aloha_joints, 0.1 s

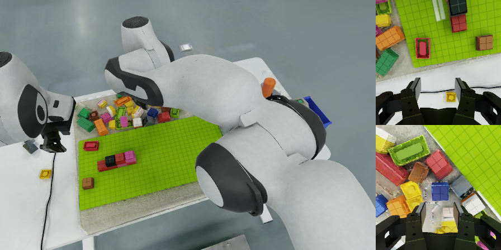R joints 16 54 0 -63 1 119 103, 746 -17 121, 3 3 -100, -75 67 -1, 40. L joints -3 18 4 -115 -1 137 59, 618 263 175, 7 1 -100, -97 22 -6, 49. Camera 150 0 809, 54 -15 -82, -27 -96 0
[-0.052, 0.312, 0.066, -2.011, -0.015, 2.393, 1.036, 0.58, 0.287, 0.944, 0.006, -1.095, 0.016, 2.077, 1.805, 0.47]

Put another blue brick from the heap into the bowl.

[-0.052, 0.320, 0.065, -2.002, -0.018, 2.390, 1.034, 0.58, 0.307, 1.021, -0.008, -0.993, 0.006, 2.049, 1.851, 0.47]
